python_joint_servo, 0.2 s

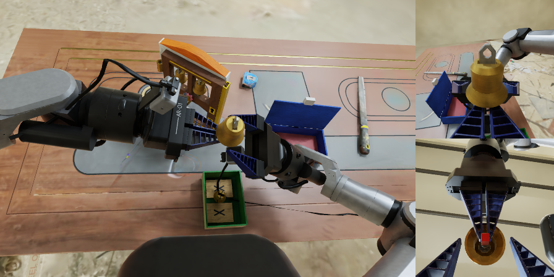R joints -49 -73 64 -105 -40 -75 122, 324 -93 357, 4 79 61, -99 12 -9, 66. L joints -105 74 -86 -108 14 -37 6, 326 -82 348, -12 -99 -12, -99 12 -4, 9. Camera 141 -7 723, 43 -10 -90, -5 -99 9
right.servo_j([-0.864, -1.274, 1.112, -1.832, -0.707, -1.309, 2.132])
right.gripper.move(0.066)
left.servo_j([-1.839, 1.296, -1.498, -1.889, 0.252, -0.648, 0.107])
left.gripper.move(0.009)

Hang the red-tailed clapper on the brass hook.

right.servo_j([-0.828, -1.284, 1.126, -1.759, -0.676, -1.402, 2.162])
right.gripper.move(0.067)
left.gripper.move(0.000)
